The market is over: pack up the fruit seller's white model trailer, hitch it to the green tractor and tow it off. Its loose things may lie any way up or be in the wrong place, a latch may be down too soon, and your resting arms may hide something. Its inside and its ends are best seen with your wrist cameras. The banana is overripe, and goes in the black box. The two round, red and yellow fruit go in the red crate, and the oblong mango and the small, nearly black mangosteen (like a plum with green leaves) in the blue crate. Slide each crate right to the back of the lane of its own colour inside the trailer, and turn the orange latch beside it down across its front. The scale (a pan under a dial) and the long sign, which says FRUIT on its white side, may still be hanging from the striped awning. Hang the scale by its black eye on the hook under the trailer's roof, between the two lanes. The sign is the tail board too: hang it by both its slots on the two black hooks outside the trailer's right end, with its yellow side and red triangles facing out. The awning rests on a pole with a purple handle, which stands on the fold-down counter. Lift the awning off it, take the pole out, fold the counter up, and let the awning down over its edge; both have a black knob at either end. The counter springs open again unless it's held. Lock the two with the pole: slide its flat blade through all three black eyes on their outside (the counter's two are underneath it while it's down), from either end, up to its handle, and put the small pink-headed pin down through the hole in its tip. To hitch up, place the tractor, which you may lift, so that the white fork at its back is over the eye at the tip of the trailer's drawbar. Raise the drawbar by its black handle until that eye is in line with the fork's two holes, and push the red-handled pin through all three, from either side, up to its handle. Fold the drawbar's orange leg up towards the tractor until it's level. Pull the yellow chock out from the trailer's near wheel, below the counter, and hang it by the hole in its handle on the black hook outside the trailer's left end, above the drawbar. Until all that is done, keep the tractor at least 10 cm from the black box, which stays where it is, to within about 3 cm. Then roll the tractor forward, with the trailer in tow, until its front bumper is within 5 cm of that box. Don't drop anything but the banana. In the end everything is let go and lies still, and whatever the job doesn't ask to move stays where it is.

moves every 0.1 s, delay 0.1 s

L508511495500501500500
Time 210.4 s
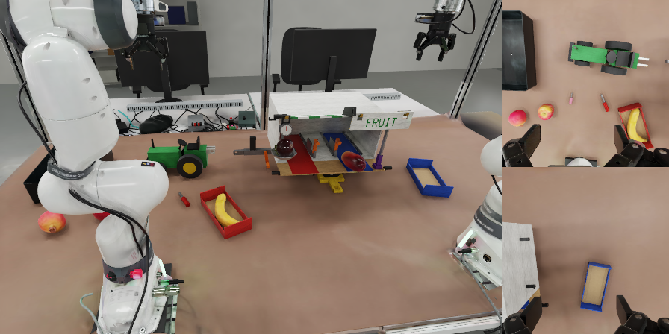C533 R684567549498600495600502505084e685517434 L414565501495600496598505519084e423512387

L515523491499502499500
L523534486498503499500
L528539482498504498500
L529538479499503498500
L528535477500503498500
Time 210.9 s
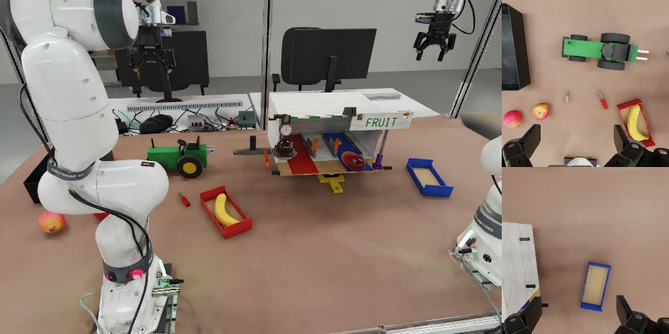C533 R684567549498600495600502505084e685517434 L421577499496600492599505514084e424512386

L527532477500502498495
L526530477500502498495
L525529478500501498494
L525529479500501498500
L524529480500501498500
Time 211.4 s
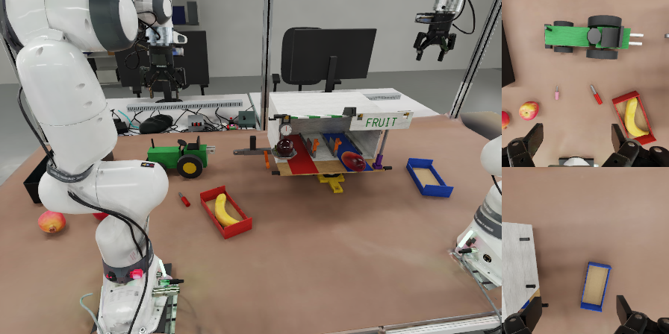C533 R684567549498600495600502505084e685517434 L429590493497599489599504509078e425512382

L524528481
L523526481500501498500
L522525481
L522524482500501498500
L521523483
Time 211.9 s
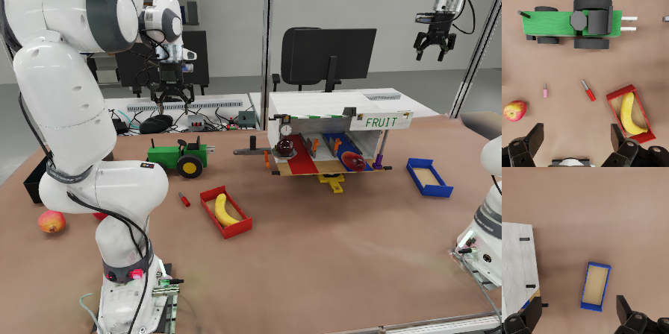C533 R684567549498600495600502505084e685517434 L437602488498599487600503506078e426512380

L521523483500500498495
L521522483500500499495
L520522484500500499494
L521522485500500499500
L520522485500500498500
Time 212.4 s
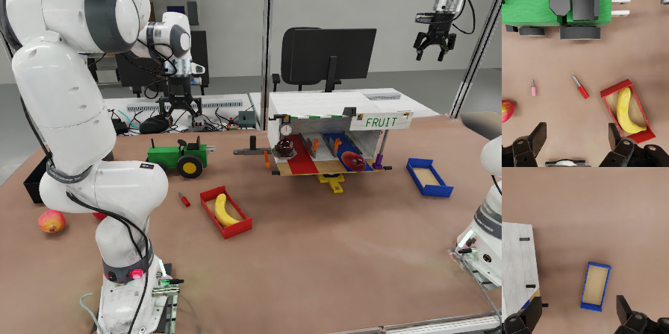C533 R684567549498600495600502505084e685517434 L443612483498599485600503503072e426512380

L520522486
L519521487500500498500
L519521488
L518520489499500499500
L518520489
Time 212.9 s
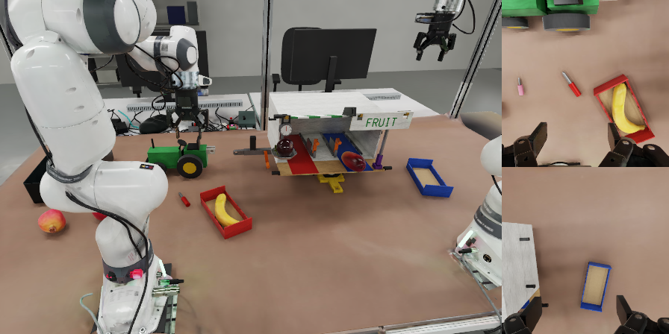C533 R684567549498600495600502505084e685517434 L449620478499599483600502501071e427512380

L519521490499500499500
L520523491
L520523491499500499500
L520523490
L519521491499500498495
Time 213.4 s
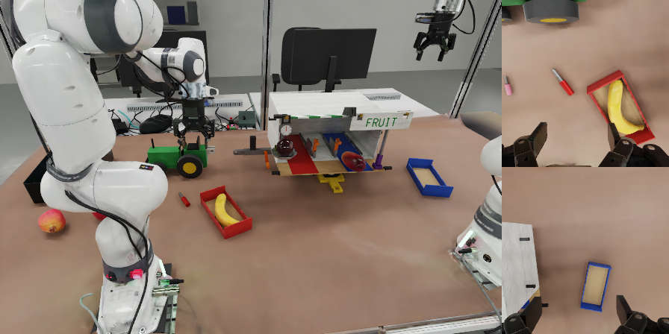C533 R684567549498600495600502505084e685517434 L454628475498598482600502499071e428512382

L518520491499499498495
L517520491499499499494
L518521491499499499500
L519521491499500499500
L519521491
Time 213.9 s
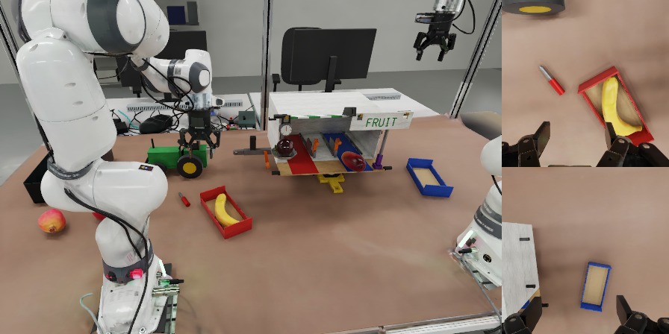C533 R684567549498600495600502505084e685517434 L459636472498598480600501498065e428512385

L518520491499499499500
L517518491499499499500
L517519491498499499500
L518520491
L517520491
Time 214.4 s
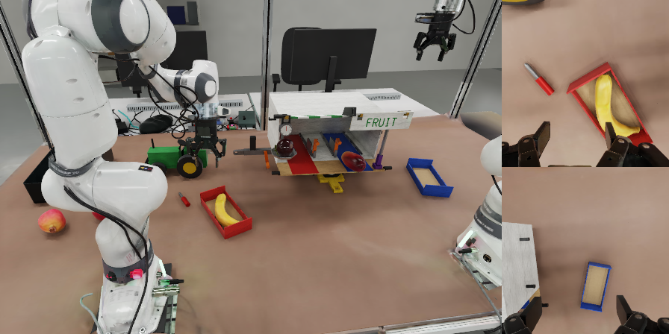C533 R684567549498600495600502505084e685517434 L464643469498597478600501496065e429513389

L517519492499499499500
L517519491
L517518491499500499500
L517519490
L518521490499499500500
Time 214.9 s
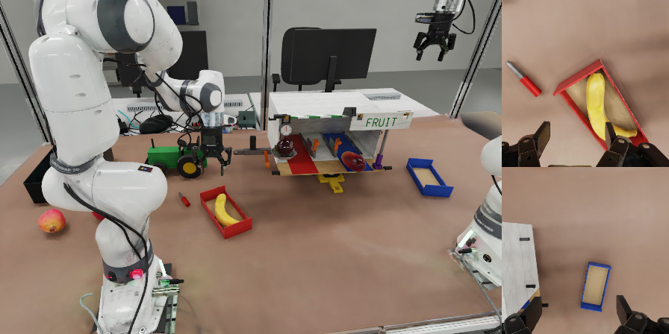C533 R684567549498600495600502505084e685517434 L469650466498597476600501495065e431514394

L519523489498499500495
L520525489498500500495
L515518492499500500495
L509511496
L504504499
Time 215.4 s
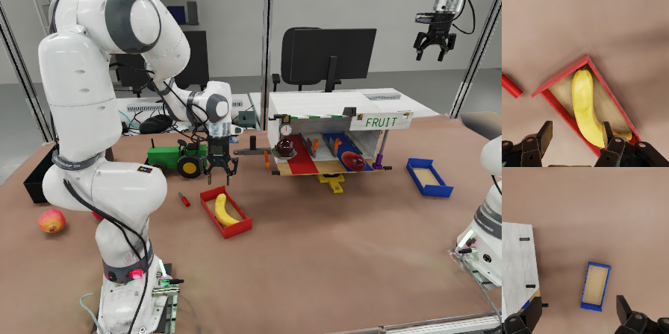C533 R684567549498600495600502505084e685517434 L474657462498596474600500494060e432516399

hold
L502499501
L501499500
L501499500
hold
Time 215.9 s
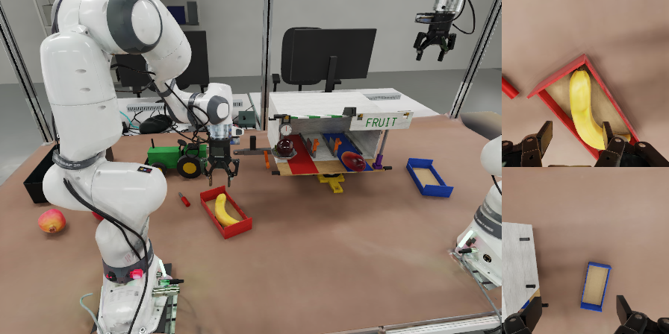C533 R684567549498600495600502505084e685517434 L475658462498597474600500494060e432516400

hold
L500509496
L501519492
L501528490
L500532488
L499533489
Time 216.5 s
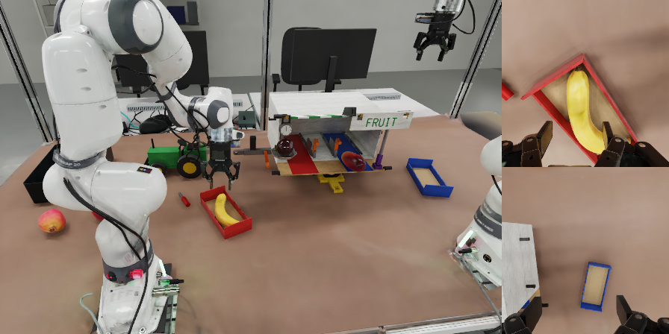C533 R684567549498600495600502505084e685517434 L476663460499597475600500495060e433517402

L498531491
L497529492
L497528493
L497527493
L497526493
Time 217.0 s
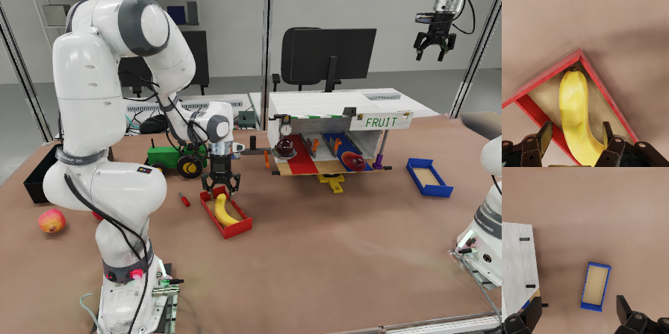C533 R684567549498600495600502505084e685517434 L476673458499597475600500495060e434520409

L497519495
L496512497
L496506499
L495503500
L495502500
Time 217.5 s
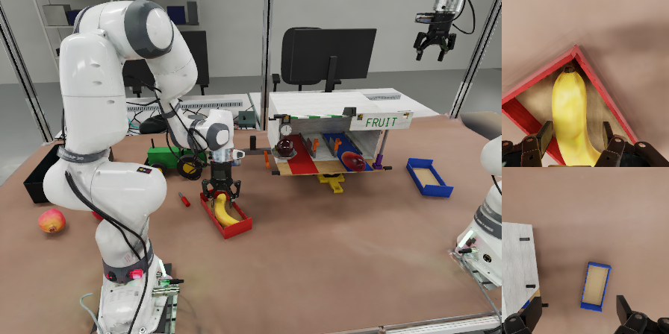C533 R684567549498600495600502505084e685517434 L476677456499597474600500495060e434522412

L495502500
L495502500
L495502500
L496501500
L498501499
hold
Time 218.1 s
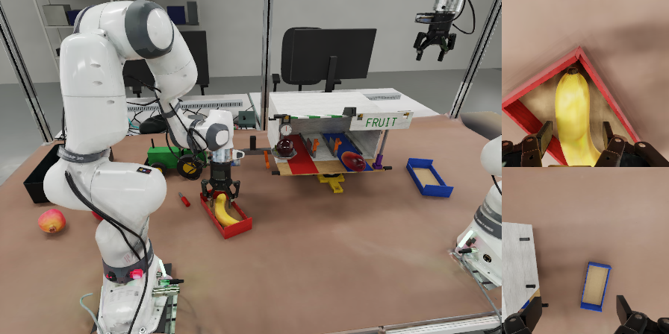C533 R684567549498600495600502505084e685517434 L475678456498597475600501495060e434522412

hold
hold
L499500499500501500460
L499500499500501500460
L499500500500501500460
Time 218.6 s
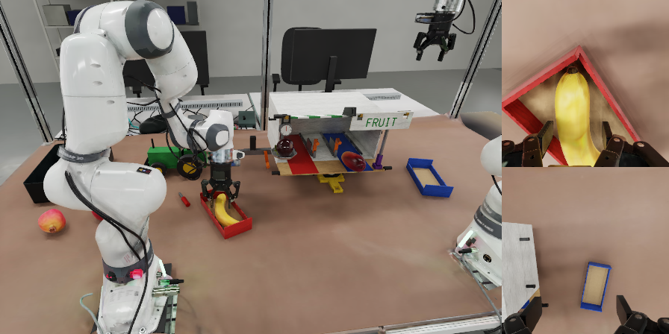C533 R684567549498600495600502505084e685517434 L475678456498597475600501494043e435522412

L499500500500501500460
L500500500500500500470
L500500500500500500470
L500500500500500500470
hold
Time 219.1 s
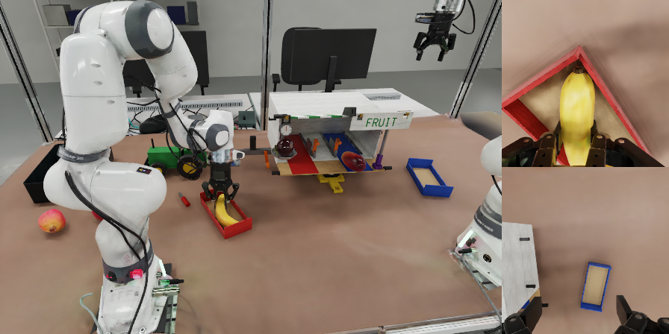C533 R684567549498600495600502505084e685517434 L475678456498597475600501494029e434521411

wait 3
L500489500
L500479500
L499466499
L499455498
L501453497
L502456496
L503469495
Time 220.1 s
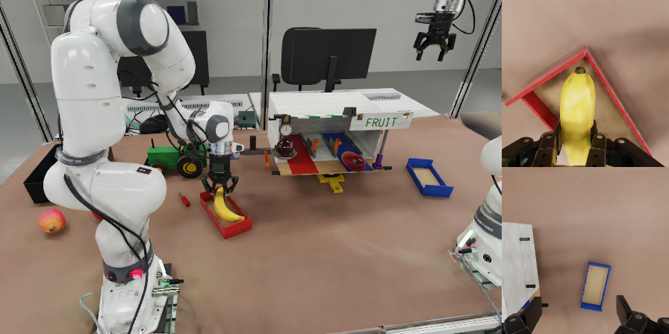C533 R684567549498600495600502505084e685517434 L474668458496597476600503495029e434518405

L503481493498502498490
L503490492497502497490
L503494492497502497490
L504494492497501497490
L504494493497501497490
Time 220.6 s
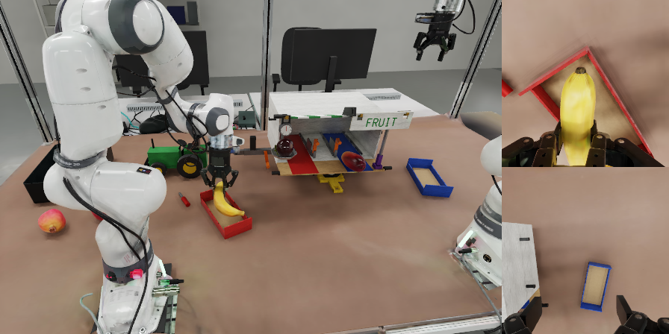C533 R684567549498600495600502505084e685517434 L474664458495597477600503495029e433516401

L504494493498501497490
L504494493498501497490
L504494493498501497490
L504494494498501497490
L504493494498502497490
L504493494498502497490
L504493494498502497490
L504493494498501497490
L492489498498503495490
L478485503499505495490
L455479510500507493490
L438474516502508491490
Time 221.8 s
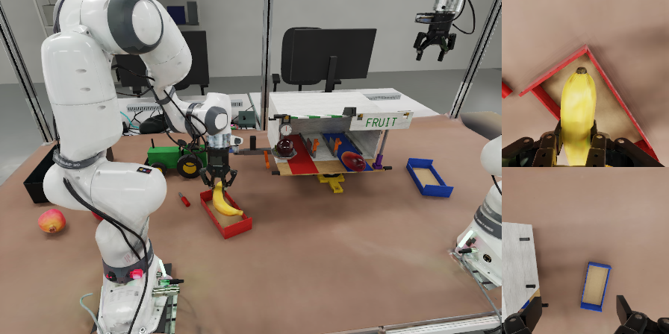C533 R684567549498600495600502505084e685517434 L470663459498597476600499490029e431516399

L426471520503509490490
L422470521504510490490
L423471521504511491490
L426472522504511491490
L428475524505511492490
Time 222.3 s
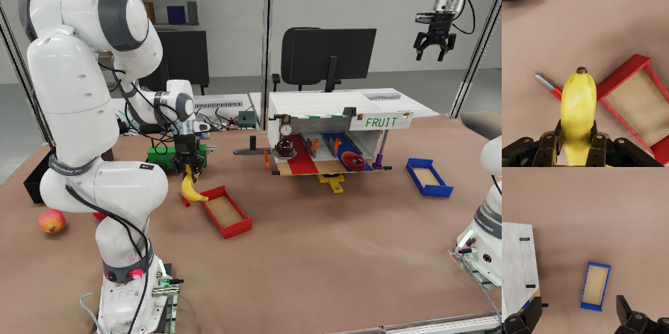C533 R684567549498600495600502505084e685517434 L441654469506598481597490478029e425513392

L428477527505511493490
L427478530505512494490
L426479532505512495490
L424481533505513496490
L422485534504513497490
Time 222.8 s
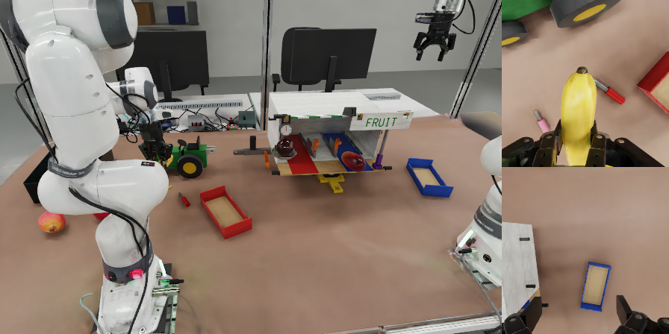C533 R684567549498600495600502505084e685517434 L413646480512599489592485464029e420513391

L421489535503513498490
L419493536503513499490
L418495537503514500490
L417496536503514501490
L417497535502514501490
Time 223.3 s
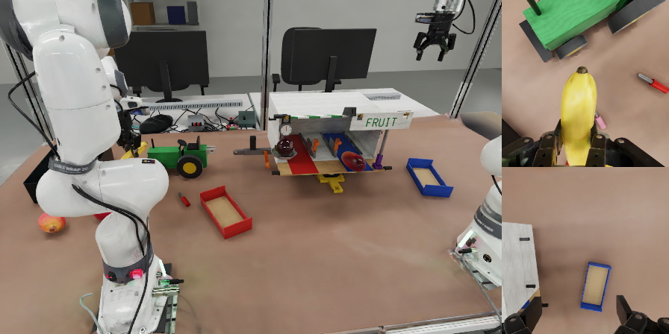C533 R684567549498600495600502505084e685517434 L384641493512599496585488449029e414516399

L416498534502514502490
L415499533502514503490
L414500531501515503490
L413501529501515504490
L411502527500516504490
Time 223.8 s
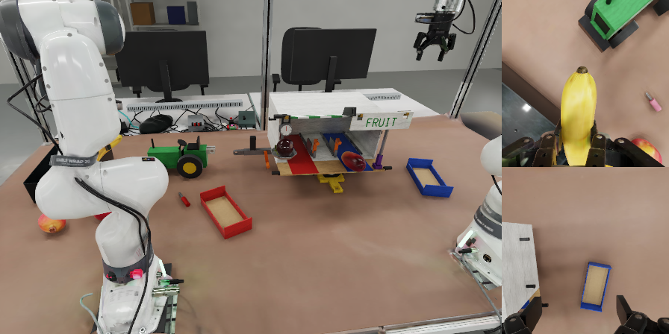C533 R684567549498600495600502505084e685517434 L354639504507600501576495435029e405522410

L415504524500515505490
L419505520499514505490
L432507516498512504490
L442507512498511503490
L458514509497509502490
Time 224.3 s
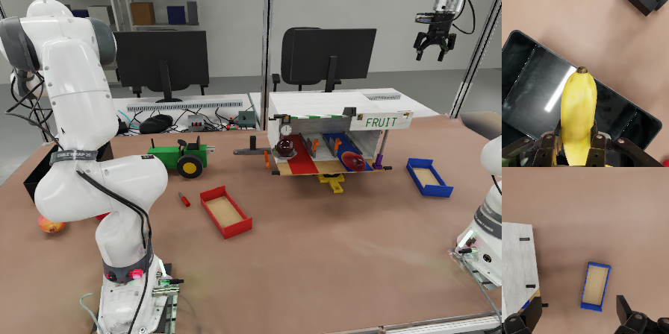C533 R684567549498600495600502505084e685517434 L328639511501600503566502425029e396530419

L469520506497507502490
L480527503497505501490
L487532502498503500490
L489535501
L490536501
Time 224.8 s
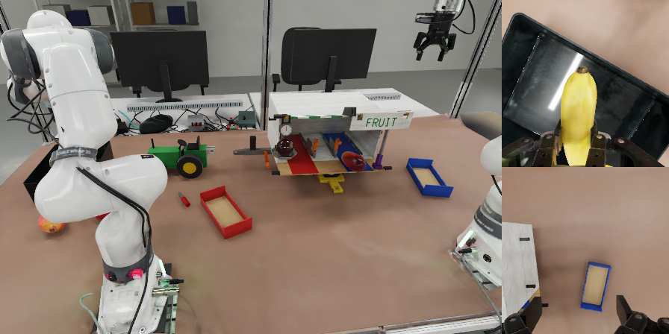C533 R684567549498600495600502505084e685517434 L322647512500600501563501422029e392536424

L491536501
L492536501
L493535500
L494533500
L495524500
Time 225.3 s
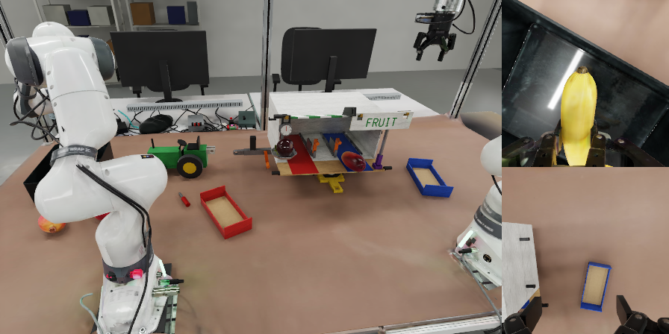C533 R684567549498600495600502505084e685517434 L321659513499600500562501422029e390540428

L496515500
L497508500
L497504501
L497503501
L497503501
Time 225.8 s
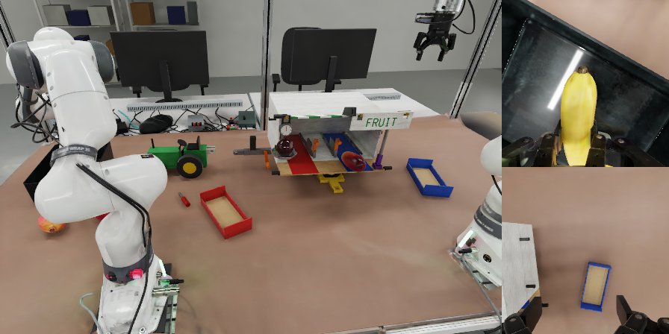C533 R684567549498600495600502505084e685517434 L320662512499600500562501422029e389542429

L497503501501501499531
L498503501501501499531
L498503501500501499531
L498503501500501500522
L499503502500501500511
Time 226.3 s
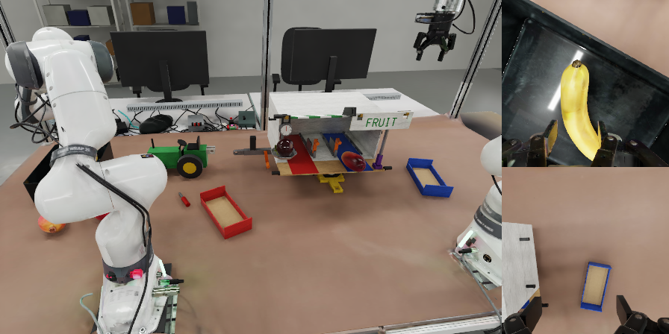C533 R684567549498600495600502505084e685517434 L320662512499600501562501421059e389542429

L499503501
L498503501
L498503501
L498503501
L498503501
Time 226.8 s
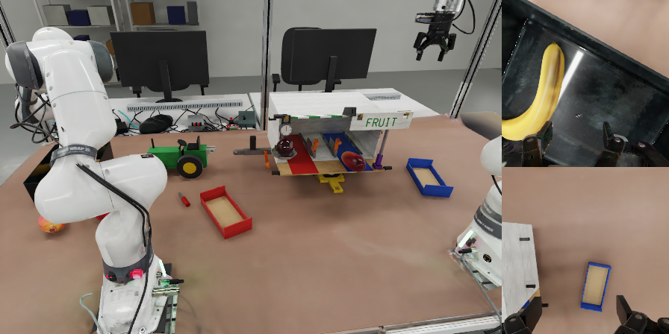C533 R684567549498600495600502505084e685517434 L320662512499600501561501421059e389542429

L498503501
L498503501
L498503501
L498502501
L498501500
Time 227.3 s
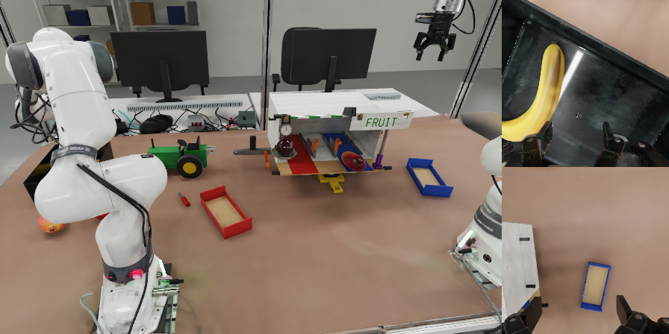C533 R684567549498600495600502505084e685517434 L320662513499600501561501421059e388542429

hold
hold
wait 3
R496504492498499505500 L501487500
R491509483496498511500 L501475500
R483517468493495521500 L501461499
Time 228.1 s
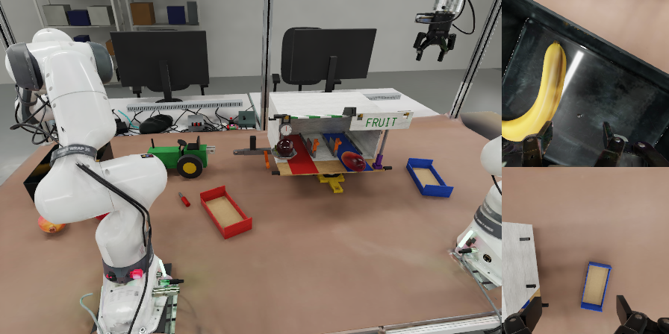C533 R683568548495600494600505505084e685517433 L319661514499600501561502421059e388542428

R479521454490493529500 L503451496
R477524441489492535500 L505446493
R474525432488491538500 L505445491
R471525428488491540500 L505452491
R468525427488491540500 L505459491
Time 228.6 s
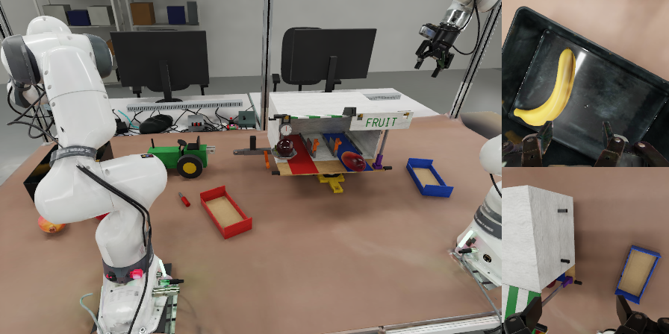C533 R674578532456587477588547511084e688516430 L319644515499600502560503420059e390538425

R466525428489492541500 L505474492
R465525429489492541500 L505487492
R465524430489493541500 L504495493
R466523431489493542500 L504498493
R467521436489493541500 L504498493
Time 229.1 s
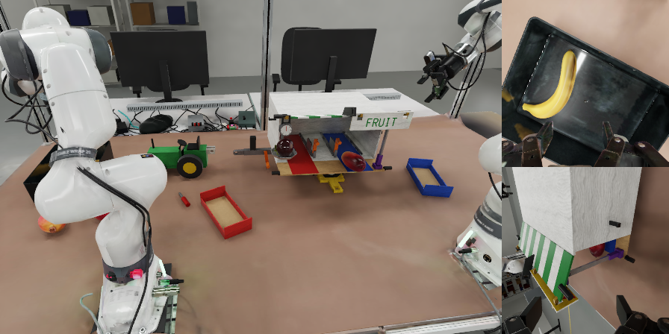C533 R662589507424550458552585508084e690516429 L319638514499600502560503420059e391535423

R470521441489494540500 L504498493
R474519452489495535500 L504498493
R477516460490496531500 L503498494
R482511471492497525500 L503497496
R486506479495498521500 L502497497
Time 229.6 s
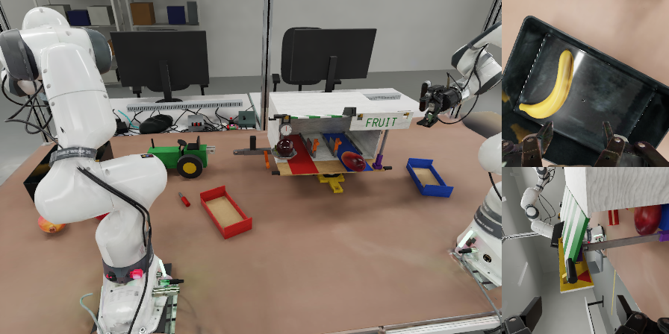C533 R652599487416509447513599497084e692518435 L319638513499600501560501420059e391535423

R490500488497500514500 L502497498
R493495495499501509500 L502498498
R495493499500501505500 L502499498
R496491500501501504500 L502499498
R496492500501501504500 L502499498
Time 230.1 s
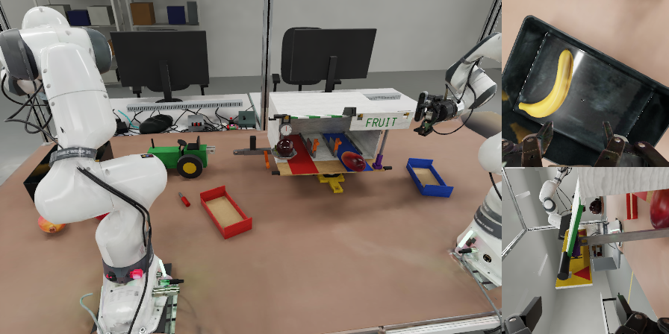C533 R650601484416500446504600495084e693520440 L320638513499600501561501420059e392535423

R496492500501501504500 L502499498
R496492500501502504500 L502500498
R497492500501502503500 L502500498
R497492500501501503500
R497493500501501503500
R497493500501501503500
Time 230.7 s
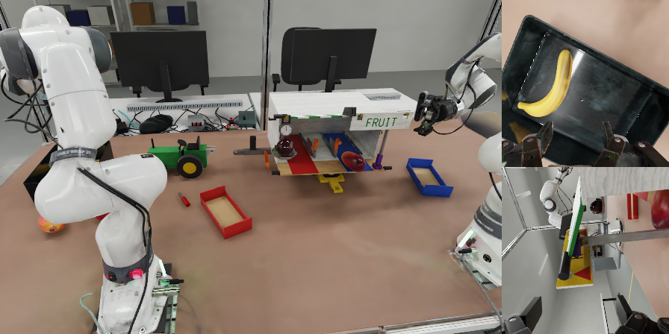C533 R650600484416500446503600495084e693520440 L320637512499600500561501421059e392534422

R497493500501501503500
R497493500501501503500
R497493500501501503500
R497493500500501503500
R498495500
R499497499
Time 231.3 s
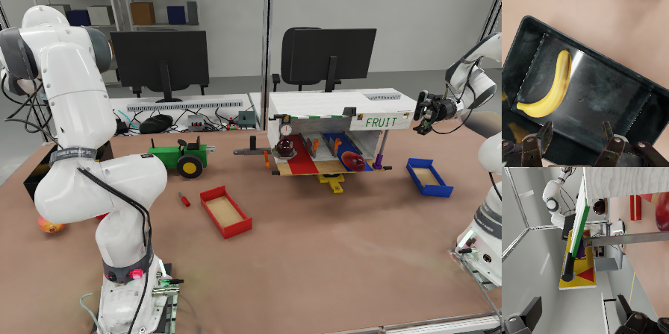C533 R650599484416498446501600495084e693520440 L320637512500600500561500421059e392534422

R500498499
hold
hold
hold
hold
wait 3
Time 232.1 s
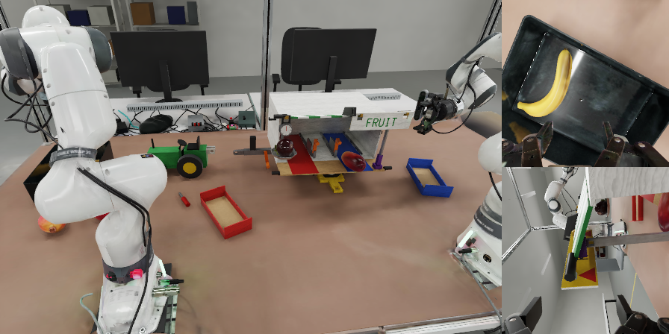C533 R650599484416497446500600495084e693520440 L320637512499600501561501421059e392534422

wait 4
R492497495503498500500
R484495490505496501500
R477495485505496501500
R472496481505496500500
R471499480504497499500
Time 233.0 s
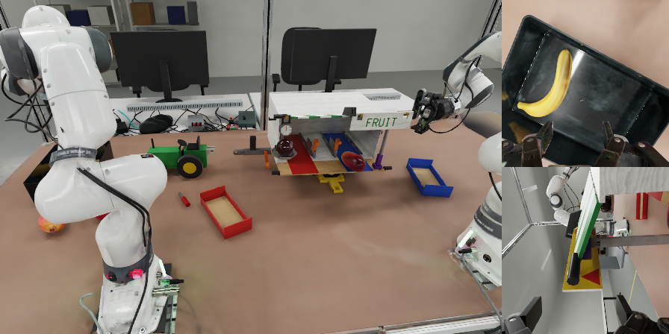C533 R645597481418496443497600498084e692519438 L320637512499600501561501421059e392534422

R471502480503499498500
R473504481503500498500
R475505483502501498500
R483505489502501498500
R490505494502501498500
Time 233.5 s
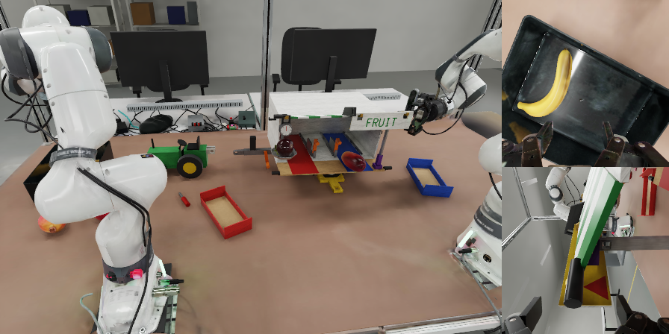C533 R636596474419497441497600499084e689517433 L320637512499600501561501421059e392534422

R494504499502501497500
R496504501502501498500
R496504502502501498500
R497505502502501498500
R497505502502500498500
R497505502502500498500
R497505502502500498500
R497505502502500498500
R497505502502500498500
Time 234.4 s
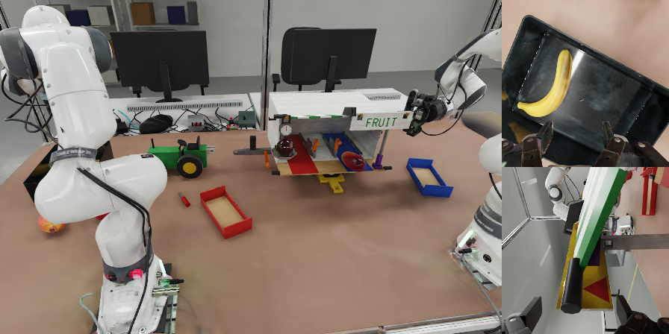C533 R635596474419497442497600499084e688516432 L320637512499600501561501421059e392534422

R497504501
R498502501
hold
hold
hold
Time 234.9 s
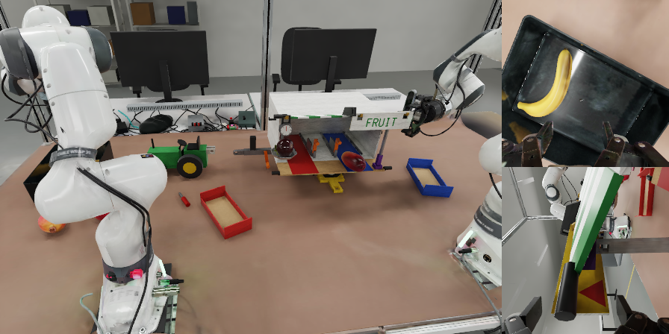C533 R634597474419499441498600501084e688516432 L320637512499600501561501421059e392534422

hold
R501500501500501499460
R501500501500501499460
R500500500500500499460
R500500499500500500460
R500500499500500500460
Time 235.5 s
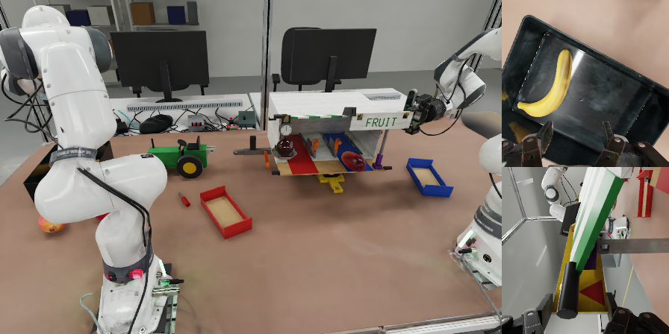C533 R634597474419500442499600501062e688516431 L320637512499600501561501421059e392534422

R500500499499500500460
R500500499499500500460
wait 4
R500496500
R500492501
R500487500
R500484499
R500485499
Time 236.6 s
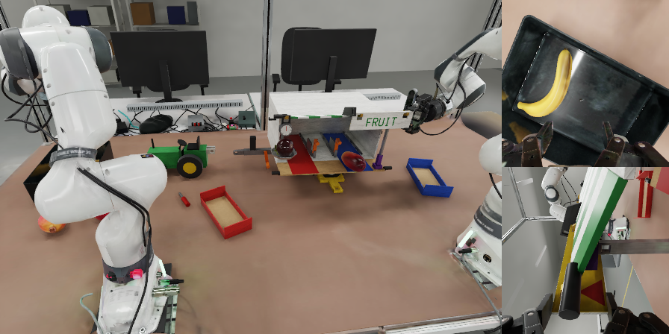C533 R634596474418500442498600502062e688516430 L320637512499600501561501421059e392534422

R501487499
R501489499
R501491499
R500492499
R500492499
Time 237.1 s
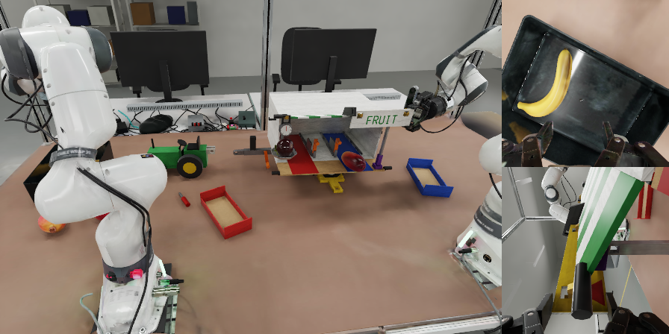C533 R634595474418501442499600503062e688515429 L320637512499600501561501421059e392534422

R500492499
R500492499
R501492499
R501494499
R501494499
R501494499
R501494499
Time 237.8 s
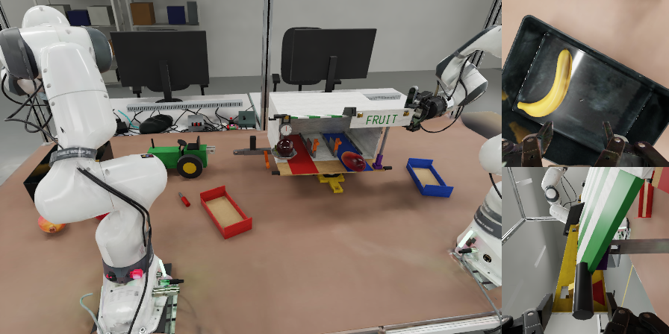C533 R634594474418500442499600502062e688515429 L320637512499600501561501421059e392534422

R501494499
R501494500
R501494500
R500495500
R500496501
R500496501
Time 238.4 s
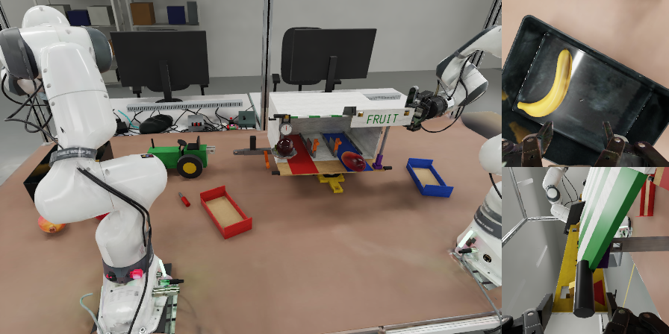C533 R635594474419499442499600500062e688515429 L320637512499600501561501421059e392534422

R500496501
R500496501
R500496501
R500497501
R500498501
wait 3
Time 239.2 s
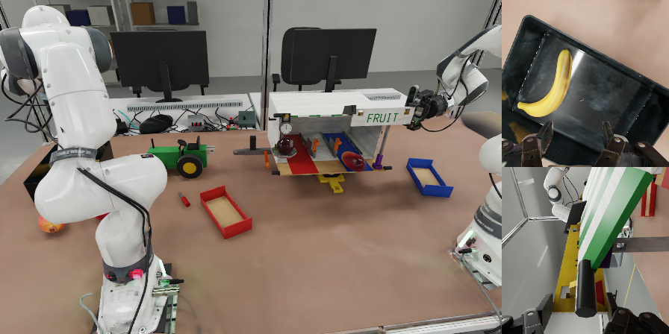C533 R634593474419499442498600500062e688515428 L320637512499600501561501421059e392534422

R501500496
R501500491
R502500486
R502500482
R503501478
R504502476
R505503471
R506508468503501498490
